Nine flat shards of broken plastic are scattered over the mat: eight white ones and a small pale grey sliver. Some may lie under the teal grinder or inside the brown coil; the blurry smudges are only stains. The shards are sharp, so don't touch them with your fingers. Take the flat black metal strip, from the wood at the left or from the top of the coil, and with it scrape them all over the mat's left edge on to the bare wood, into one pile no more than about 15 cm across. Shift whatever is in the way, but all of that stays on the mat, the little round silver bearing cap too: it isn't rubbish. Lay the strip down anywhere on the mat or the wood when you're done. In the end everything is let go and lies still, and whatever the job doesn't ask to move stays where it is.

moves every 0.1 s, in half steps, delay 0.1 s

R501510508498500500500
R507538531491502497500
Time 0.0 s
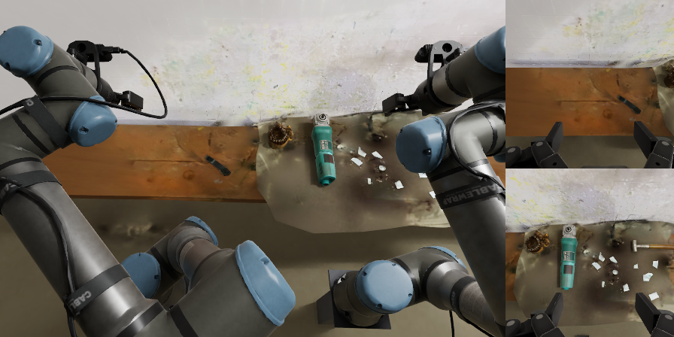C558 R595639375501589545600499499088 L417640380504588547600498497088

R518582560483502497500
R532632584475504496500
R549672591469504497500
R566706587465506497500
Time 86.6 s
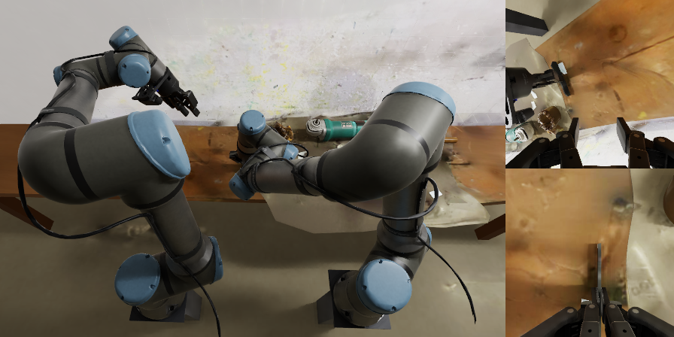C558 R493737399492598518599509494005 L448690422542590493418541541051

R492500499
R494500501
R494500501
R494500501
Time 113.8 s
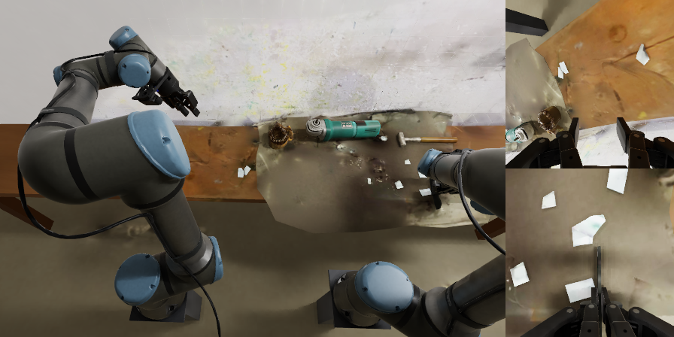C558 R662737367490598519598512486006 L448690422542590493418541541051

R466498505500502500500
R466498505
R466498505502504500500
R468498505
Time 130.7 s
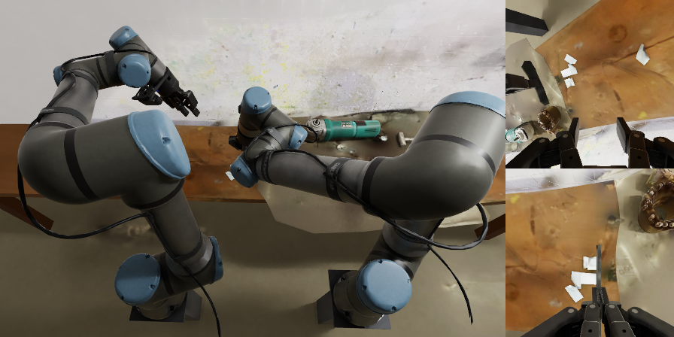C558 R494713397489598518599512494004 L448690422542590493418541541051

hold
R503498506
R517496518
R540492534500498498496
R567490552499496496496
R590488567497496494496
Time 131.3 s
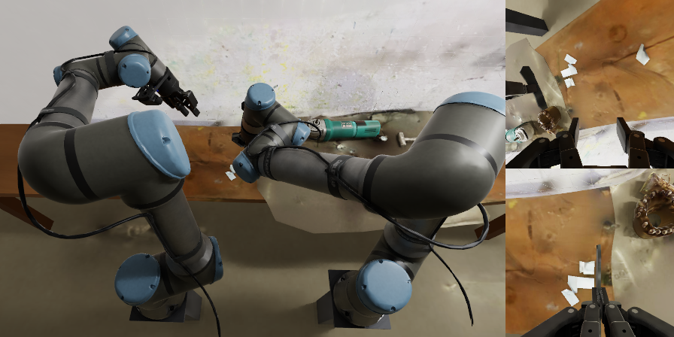C558 R499711401490598518599511495004 L448690422542590493418541541051

R614486579497494494496
R637484585497494494496
R660480588497492496496
R680478585495492497496
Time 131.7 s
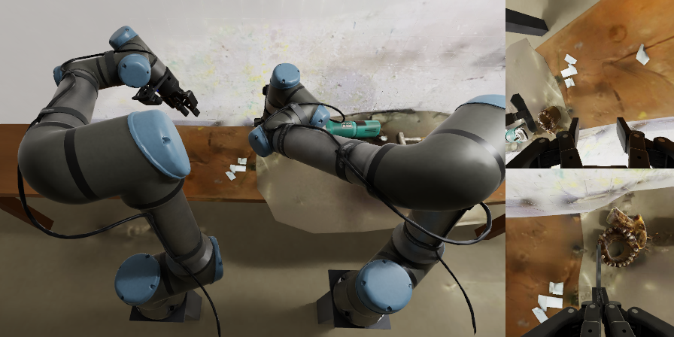C558 R519708414492598516600508498004 L448690422542590493418541541051

R701474577495492497496
R719474566495492497496
R735472554496492499496
R745470538496490501496
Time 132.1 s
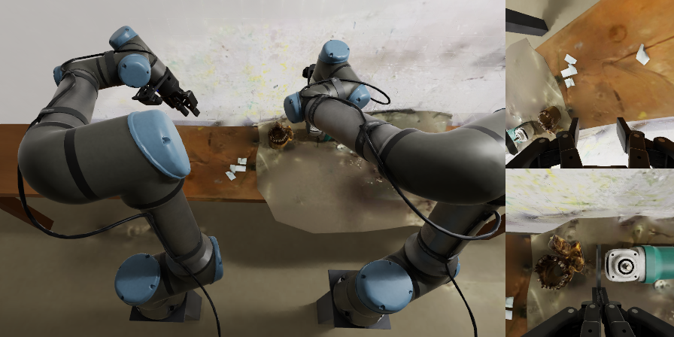C558 R555703428493599514600507503004 L448690422542590493418541541051

R752466518496490501496
R755466498496490503496
R754466478498490502496
R749468458499490504496
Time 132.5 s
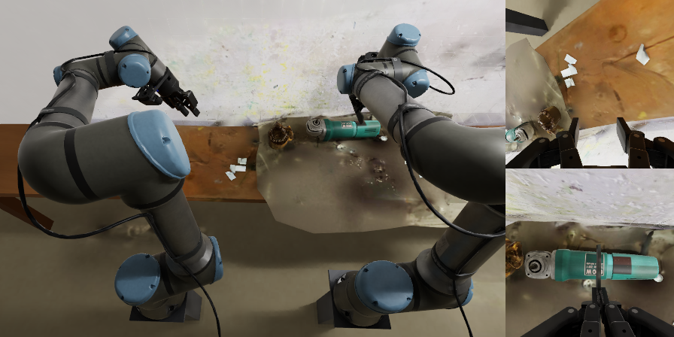C558 R600697431491599511599508509004 L448690422542590493418541541051

R737466440501492504496
R725468426501492504496
R707468414503494504496
R688472409503492504496
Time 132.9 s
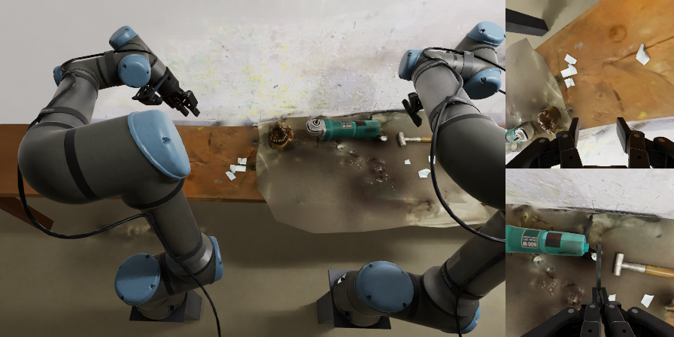C558 R642690420489599511599510514004 L448690422542590493418541541051

R665474407505494505496
R642478411505494503496
R616480417505496503496
R592484431
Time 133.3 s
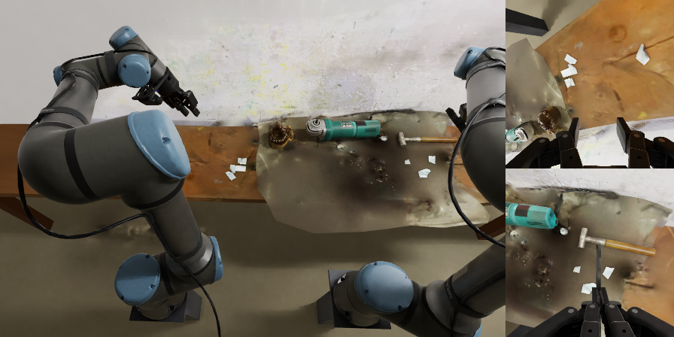C558 R671685403486598513598512518004 L448690422542590493418541541051

R568490445502498502496
R541496467
R518500485
R504502497
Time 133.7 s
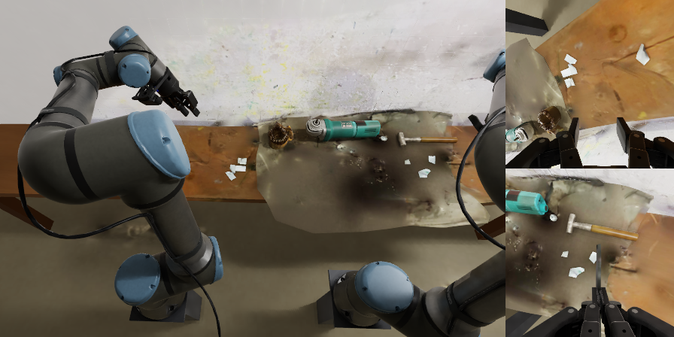C558 R683683394485598515597512520004 L448690422542590493418541541051

hold
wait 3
R505526505
R511586518
R515664530
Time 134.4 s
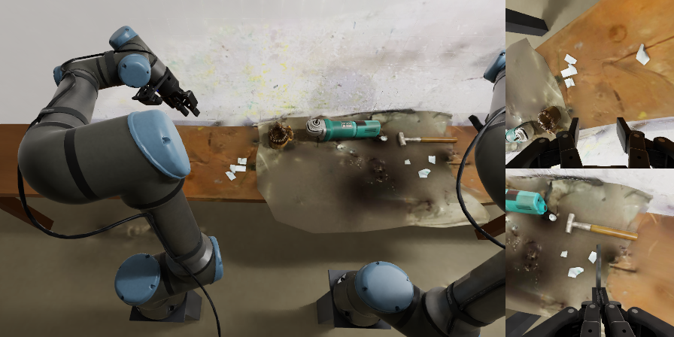C558 R683685395485598515597512520004 L448690422542590493418541541051

R511724529
R501738518
R490712504
R489642498
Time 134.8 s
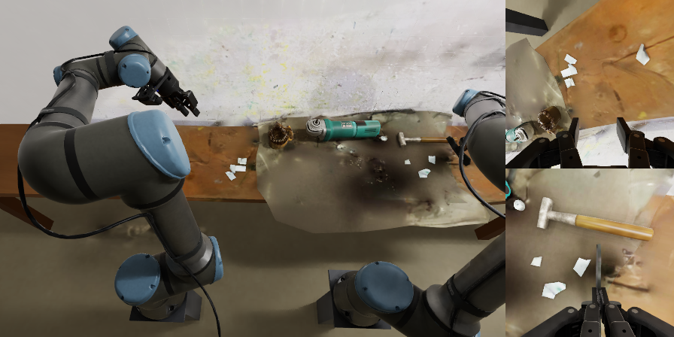C558 R685722399485598515597512520004 L448690422542590493418541541051

R491568497
R498518500
R498502500
hold
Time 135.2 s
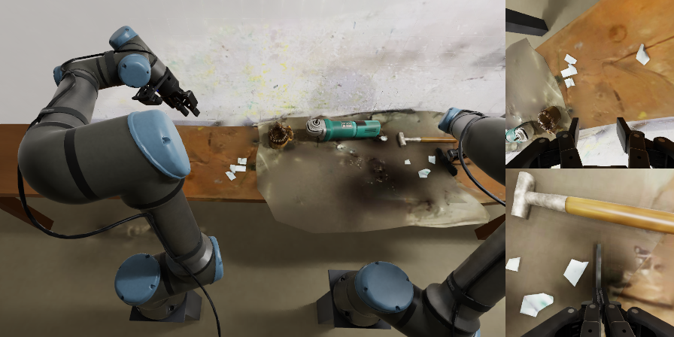C558 R684735399485598515597512520004 L448690422542590493418541541051

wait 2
R498502500500500500514
hold
R498508500
R498512500500500500491
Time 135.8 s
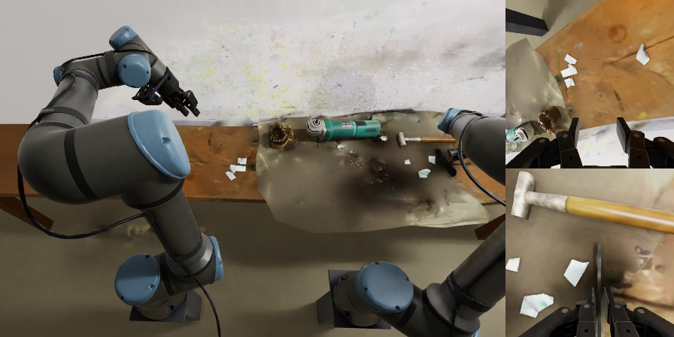C558 R684735399485598515597512520017 L448690422542590493418541541051

R498512500500500500487
R498506500500500500488
hold
R500500500
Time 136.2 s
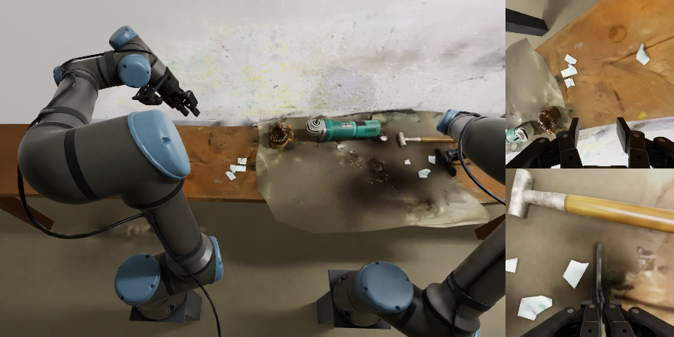C558 R684737399485598515597512520006 L448690422542590493418541541051

R489500498
R477500496500502500500
R467500493
R467496495500504500495
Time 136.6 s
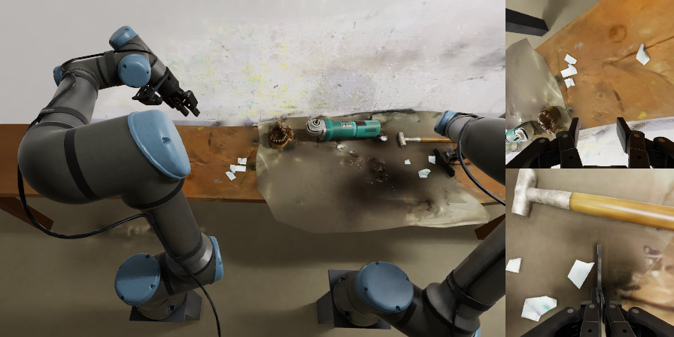C558 R681737398485598514597512519006 L448690422542590493418541541051

R469496495500504500514
R469494495
R469494495502504500500
R469496495502504500490
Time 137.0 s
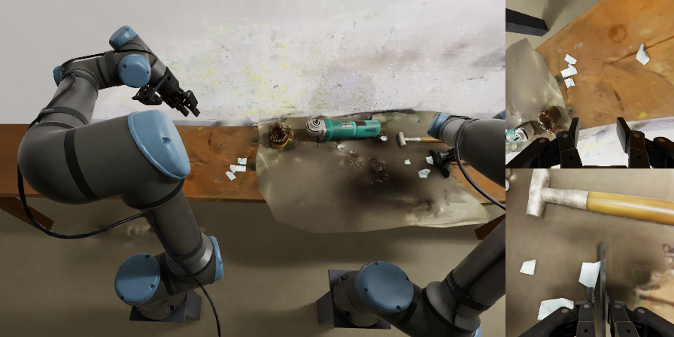C558 R675737397485598515598513517020 L448690422542590493418541541051

R467496497500504500486
R467496497500504500486
R467496497
R469496495502504500500
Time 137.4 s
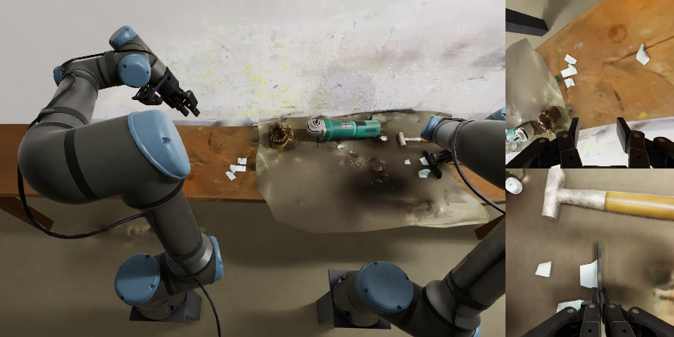C558 R669737396485598515598513514005 L448690422542590493418541541051

R467496497502504500500
R467496497500506500495
R467496497500506498514
R469496497
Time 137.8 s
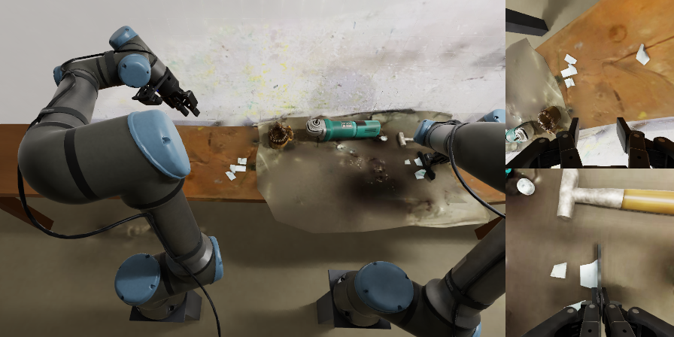C558 R663737396485598516599513511005 L448690422542590493418541541051

R469496497502504498500
R469496499500504500490
R467496499500504500486
R467496499500504500486
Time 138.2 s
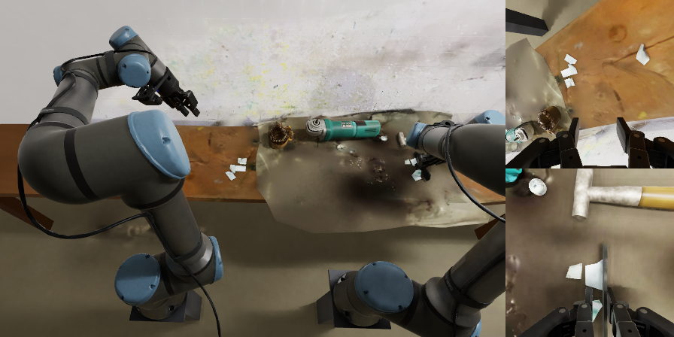C558 R657737395486598516599512508006 L448690422542590493418541541051

R467496497
R467496497502504500500
R467496497
R467498499500504500495
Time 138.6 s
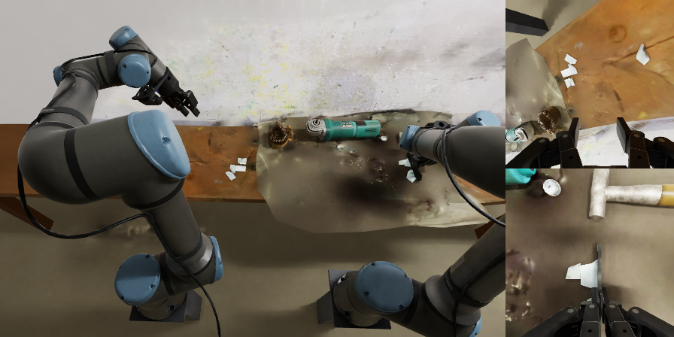C558 R652737394487598516599512507005 L448690422542590493418541541051

R467496499500504500514
R468496501
R467496499502504500500
R468498501500504500490
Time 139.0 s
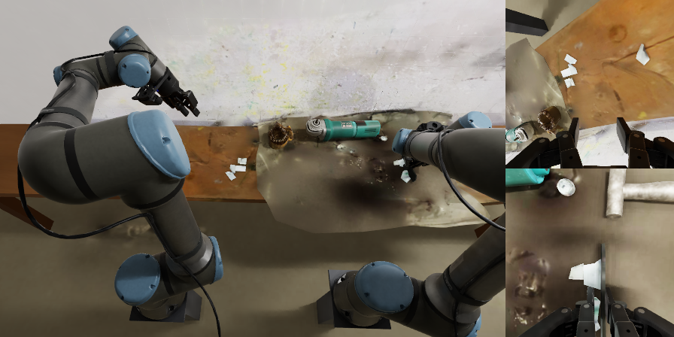C558 R645737394487598517599513504020 L448690422542590493418541541051

R467498499500504500486
R467498499500504498486
R467496499
R470496501
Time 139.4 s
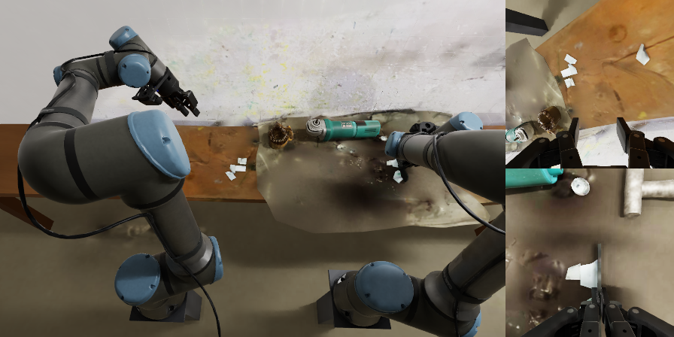C558 R639737394488598517599512502005 L448690422542590493418541541051

R470496501502502500500
R468498501
R468498501
R468496501500502500495
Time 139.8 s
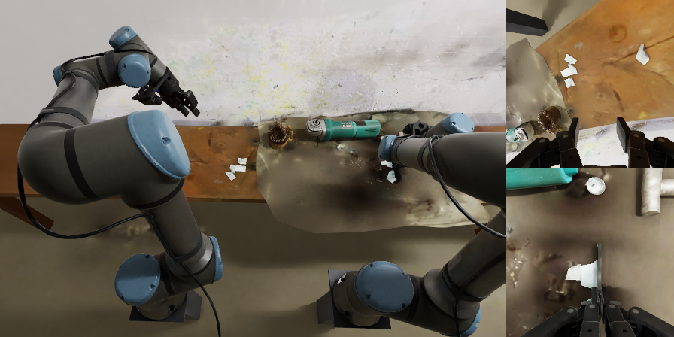C558 R634737394488598517599512501005 L448690422542590493418541541051

R468496501500502500514
R466496501
R468498501
R468498501500502500490
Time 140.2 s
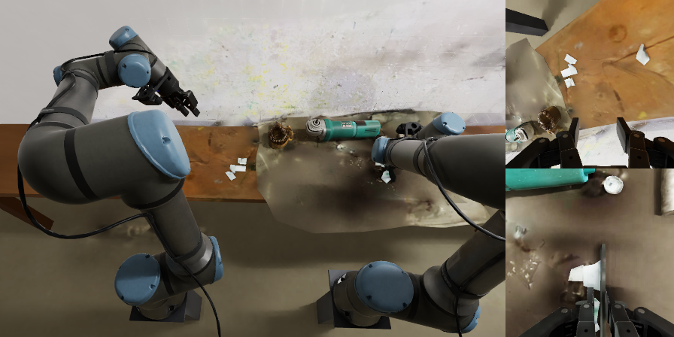C558 R627737394488598517599512500020 L448690422542590493418541541051

R468498501500502500486
R468496501500502500486
R468496501
R468496501
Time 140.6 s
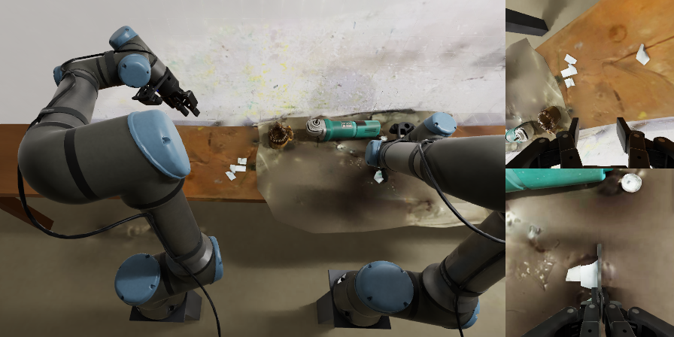C558 R622737394488598517599513499005 L448690422542590493418541541051

R468498501
R468498501
R468498501
R468496501
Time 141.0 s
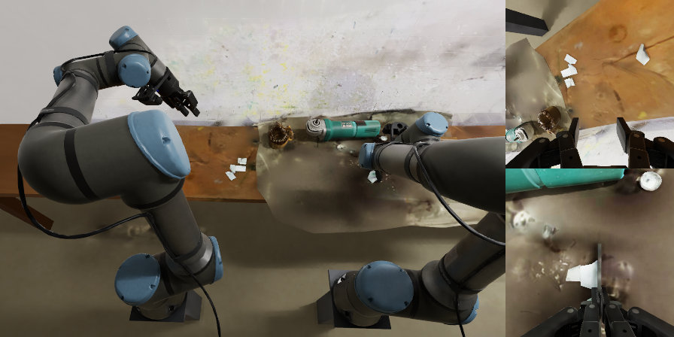C558 R616737394488598517599513499005 L448690422542590493418541541051

R468496501
R468496501
R468498501
R468498501
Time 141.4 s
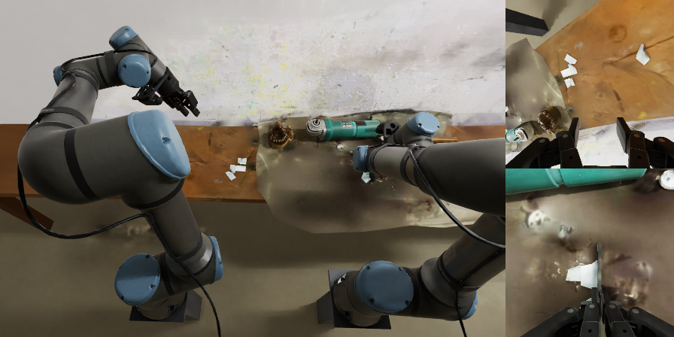C558 R610737394488598517599512499005 L448690422542590493418541541051

R468498501
R466496501
R466496501
R468498501
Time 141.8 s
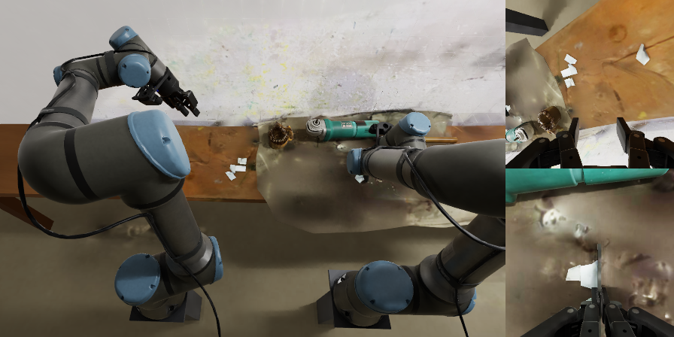C558 R604737394488598517599512499005 L448690422542590493418541541051

R470498501
R468498501
R466496501
R466498501
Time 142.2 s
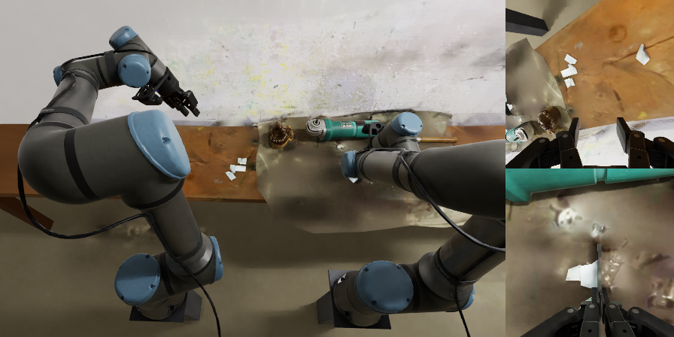C558 R598737394488598517599512499005 L448690422542590493418541541051

R468498501
R468498501
R468496501
R468496501
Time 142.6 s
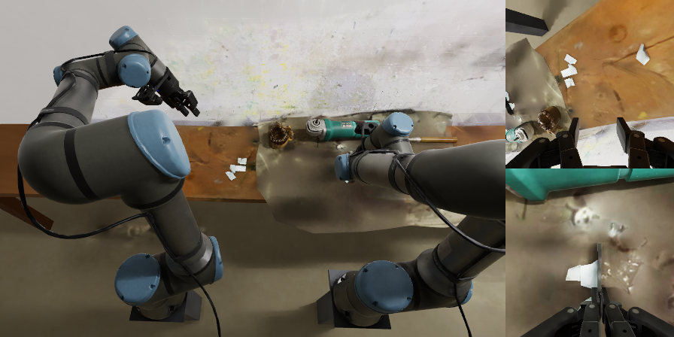C558 R592737394488598517599512499005 L448690422542590493418541541051

R468498501
R468498501
R468498501
R468498501
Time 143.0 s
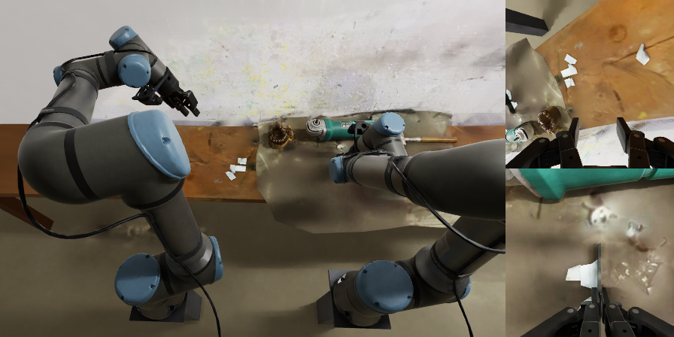C558 R586737394488598517599512499005 L448690422542590493418541541051

R468498501
R466498501
R466496501
R468498501
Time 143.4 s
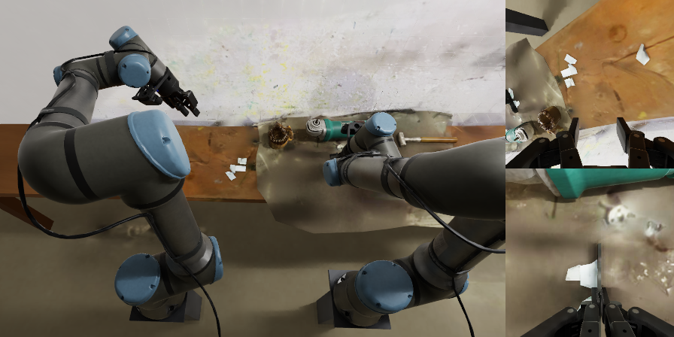C558 R580737394488598517599512499005 L448690422542590493418541541051

R470496501
R468498501
R466498501
R466498501
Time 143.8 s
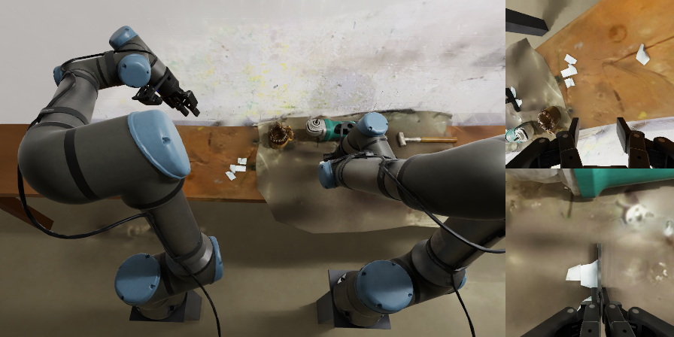C558 R574737395488598517599512499005 L448690422542590493418541541051

R468498501
R468498501
R468498501
R468498501
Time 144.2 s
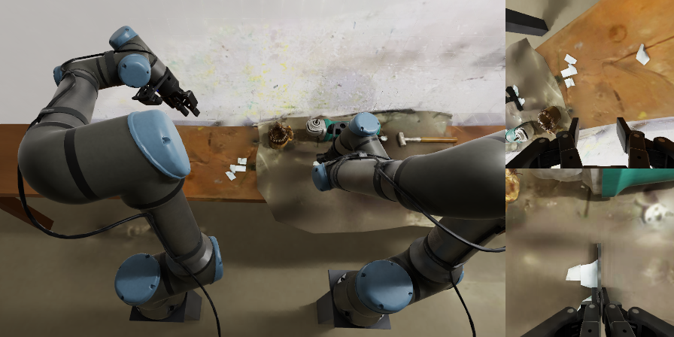C558 R568737395488598517599512499005 L448690422542590493418541541051

R468498501
R468500501
R466500501
R466500503
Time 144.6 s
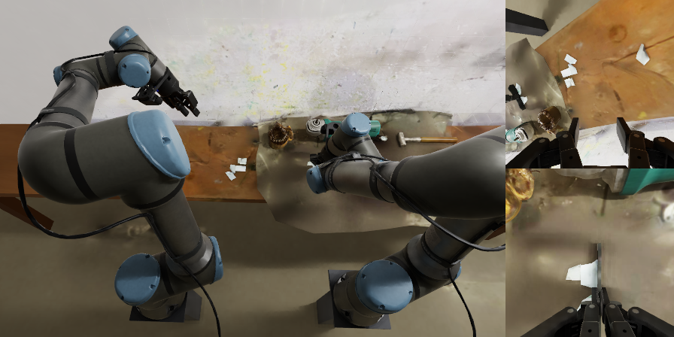C558 R563737394488598517599512499005 L448690422542590493418541541051

R466498503
R466498503
R466498503
R466498503
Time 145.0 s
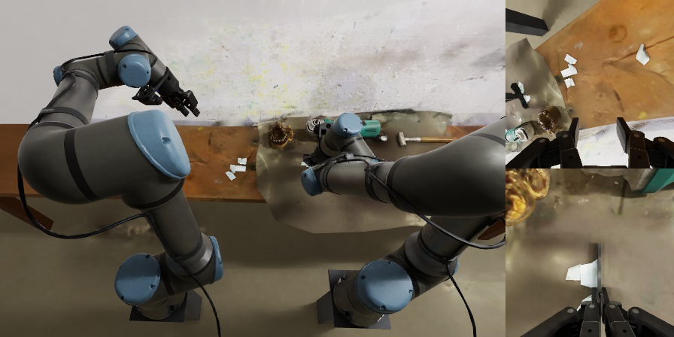C558 R557737394488598517599512499005 L448690422542590493418541541051

R468498503
R466498503
R466498503
R464498504
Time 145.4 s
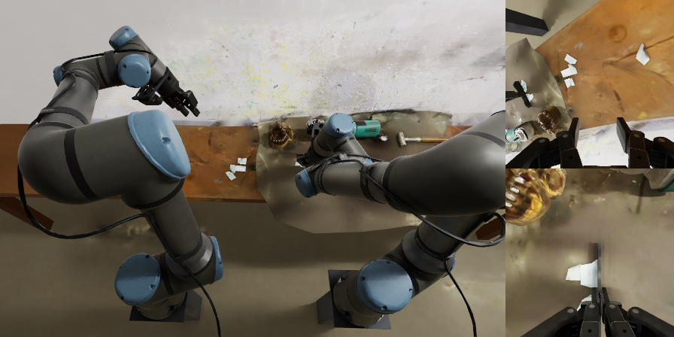C558 R550737395488598517599512499005 L448690422542590493418541541051

R466498503
R466498503
R466498503502502500495
R468498501502502500514
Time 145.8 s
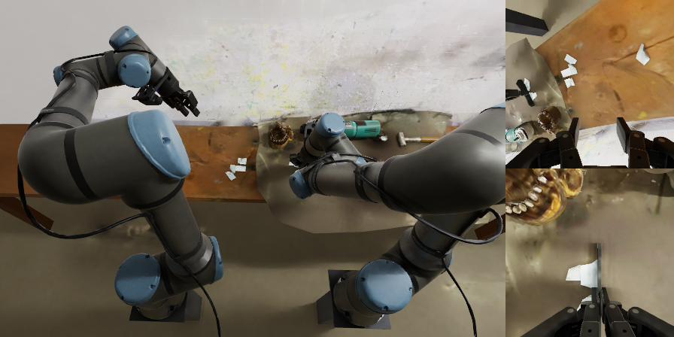C558 R545737395488598517599512499005 L448690422542590493418541541051

R466498503
R466498503
R464498504500500500490
R466498501500500500486
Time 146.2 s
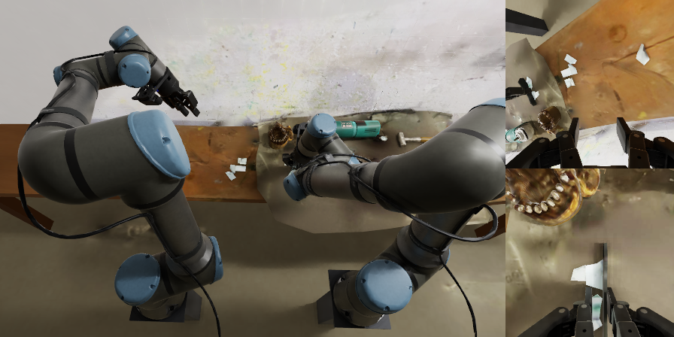C558 R538737395488598518599512498019 L448690422542590493418541541051

R466498503500500500486
R466500503
R466500503
R468500501
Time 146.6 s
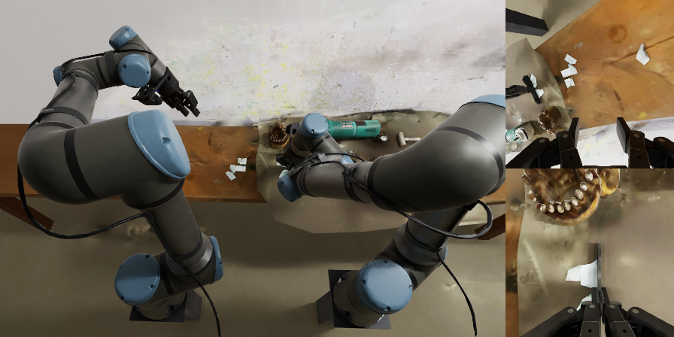C558 R532737395488598518599512498005 L448690422542590493418541541051

R468498501
R468498501
R466498503
R466498503
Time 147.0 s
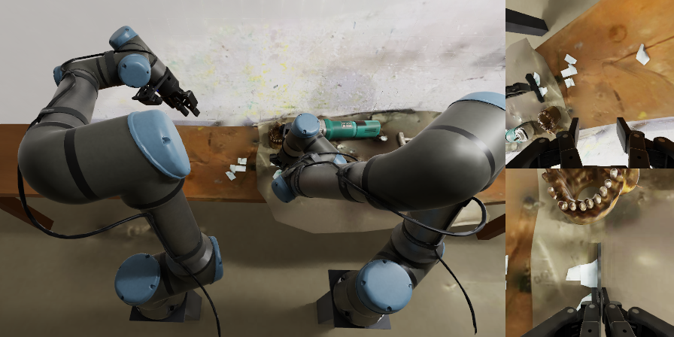C558 R527737395488598518599512498005 L448690422542590493418541541051

R466498503
R466498501500502500495
R466500503500502500514
R466500503
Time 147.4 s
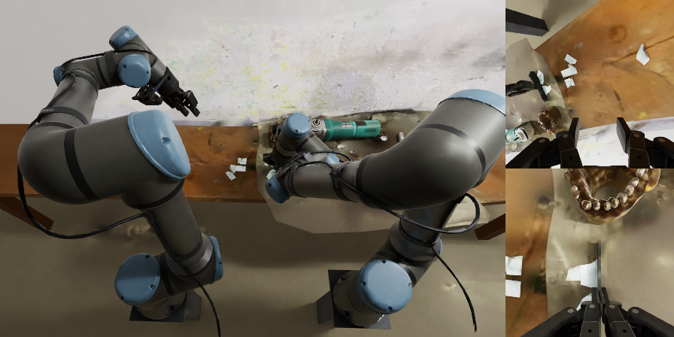C558 R521736395488598518599512497005 L448690422542590493418541541051

R466500503
R466498501500500500490
R466498501500500500486
R466498501500500500486
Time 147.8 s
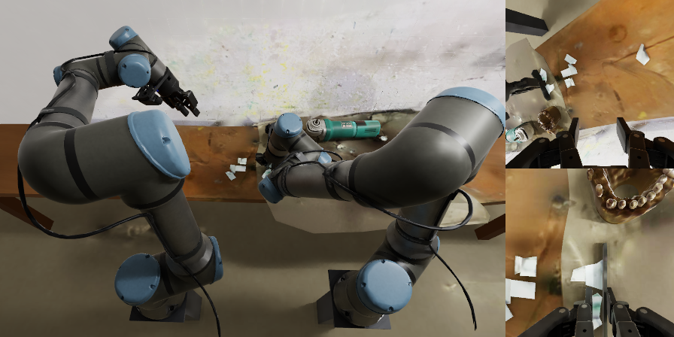C558 R515737396488598518599512497013 L448690422542590493418541541051

R466498503
R466498503
R466500503
R468500501
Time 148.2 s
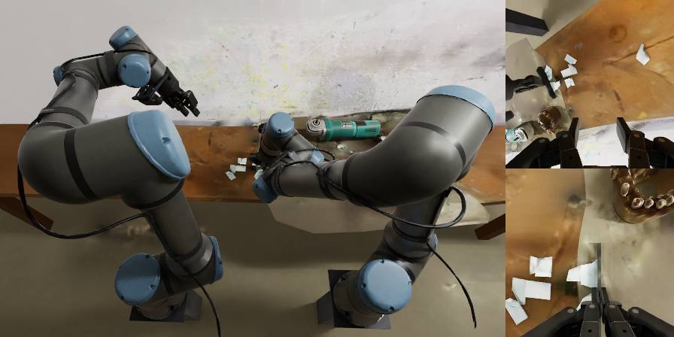C558 R509736396488598517599512497005 L448690422542590493418541541051

R470500503
R472498502
R472498502
R476498502
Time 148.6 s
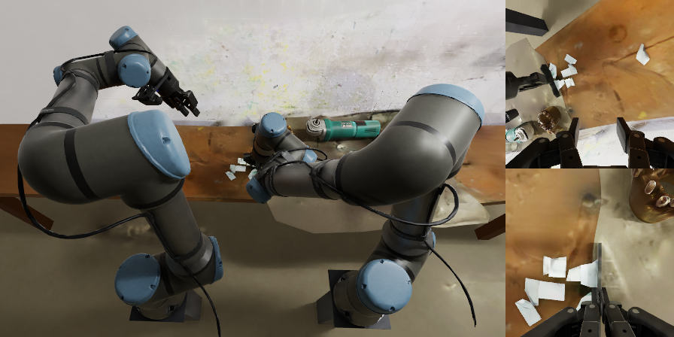C558 R503737396488598517599512497005 L448690422542590493418541541051

R478498501
R482500503
R482500503
R484500503
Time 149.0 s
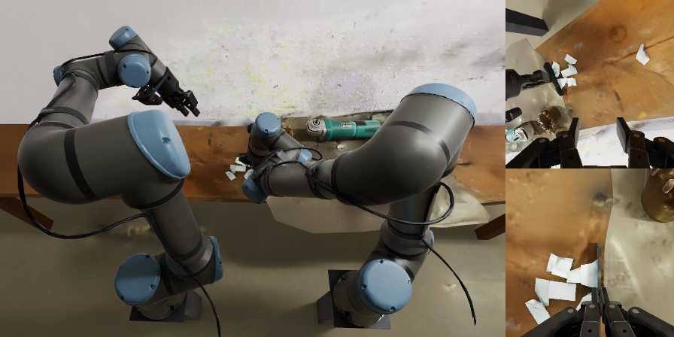C558 R500737396488598517599512497005 L448690422542590493418541541051

R484498501
R486498502
R488498502
R490498502
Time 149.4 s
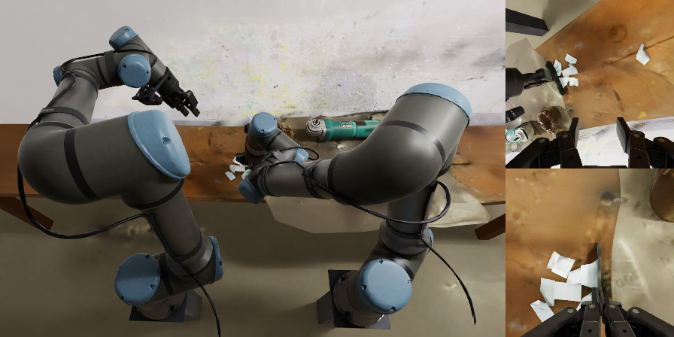C558 R498736396488598517599512497005 L448690422542590493418541541051

R490498502
R492500501
R492500501
R492500501
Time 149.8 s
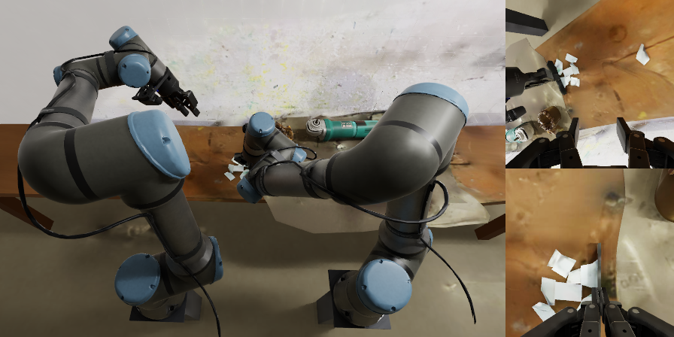C558 R496737396488598517599512497005 L448690422542590493418541541051

R492498503
R492498503
R494498501
R494498501
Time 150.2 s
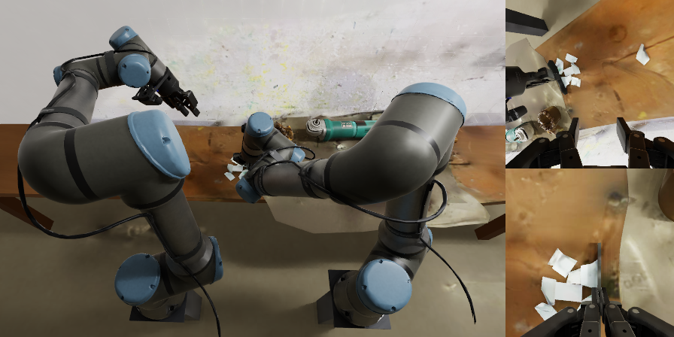C558 R495736396488598517599512497005 L448690422542590493418541541051

R494498501
R492498501
R494500501
R498500502
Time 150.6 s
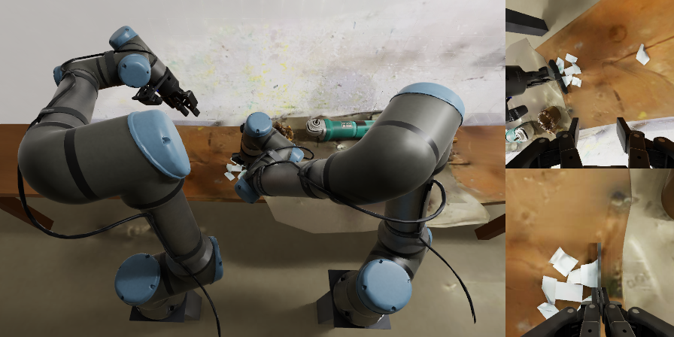C558 R494736396488598517599512497005 L448690422542590493418541541051

R502500502
R504498501
R504498501
R504498501
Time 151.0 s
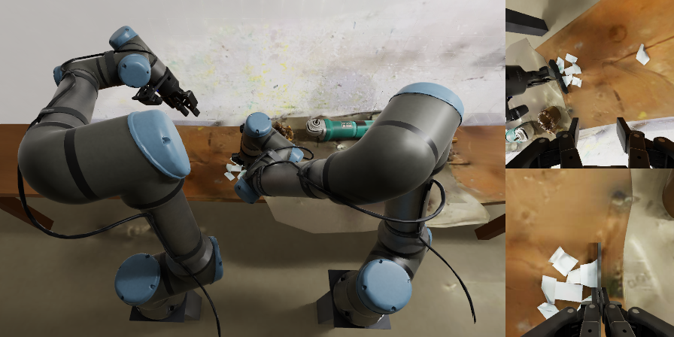C558 R494737396488598517599512497005 L448690422542590493418541541051

R502496502
R500496502
hold
hold
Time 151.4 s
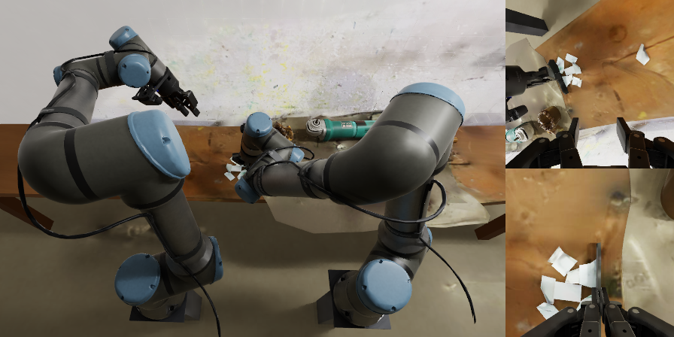C558 R495736396488598517599512497005 L448690422542590493418541541051

hold
R500500502500502500490
hold
hold
hold
